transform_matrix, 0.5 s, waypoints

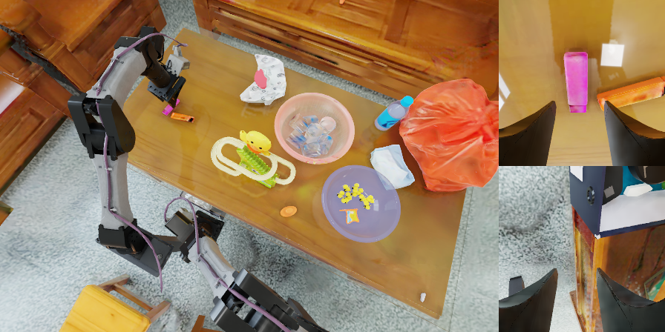R 153 125 128, 33 15 -93, 94 0 33, 39. L 465 482 264, 20 -3 -98, -13 -99 1, 48. Camera 151 -3 986, 29 14 -95, 44 -90 0
right matrix: -0.048 0.944 0.328 0.153 0.989 -0.001 0.149 0.125 0.141 0.331 -0.933 0.128; gripper: 0.039
left matrix: 0.971 -0.133 0.198 0.465 -0.129 -0.991 -0.032 0.482 0.200 0.006 -0.980 0.264; gripper: 0.048

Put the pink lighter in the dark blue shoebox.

right matrix: -0.047 0.919 0.391 0.160 0.989 -0.013 0.150 0.146 0.143 0.394 -0.908 0.124; gripper: 0.038
left matrix: 0.971 -0.133 0.199 0.465 -0.129 -0.991 -0.033 0.482 0.202 0.006 -0.979 0.264
